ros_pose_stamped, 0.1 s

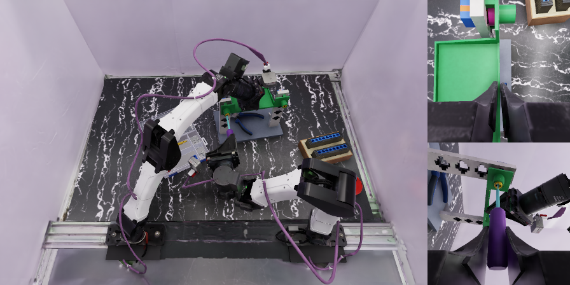R 267 -24 197, 99 10 -5, 3 18 98, 22. L 413 -123 192, 15 -78 -61, -98 -17 -3, 3. Camera -186 13 939, 51 2 -86, 1 -100 -2
right_pose: {position: {x: 0.2672, y: -0.0239, z: 0.1973}, orientation: {x: 0.436, y: 0.578, z: 0.467, w: 0.508}}
right_gripper: {position: 0.0219}
left_pose: {position: {x: 0.4130, y: -0.1227, z: 0.1918}, orientation: {x: 0.682, y: -0.582, z: 0.346, w: 0.276}}
left_gripper: {position: 0.0030}

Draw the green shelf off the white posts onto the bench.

right_pose: {position: {x: 0.2500, y: -0.0257, z: 0.1980}, orientation: {x: 0.525, y: 0.504, z: 0.539, w: 0.424}}
right_gripper: {position: 0.0000}
left_pose: {position: {x: 0.4137, y: -0.1230, z: 0.1939}, orientation: {x: 0.681, y: -0.582, z: 0.350, w: 0.274}}
left_gripper: {position: 0.0000}
